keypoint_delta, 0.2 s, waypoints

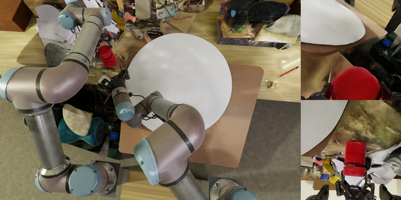R -259 827 497, -34 30 89, -92 8 -38, 88. L -328 870 648, 25 91 -32, -79 0 -61, 85. Camera 982, -6 93 36, 100 7 0

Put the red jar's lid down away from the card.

R532471446493488504495493500 L500500500532500525468500475
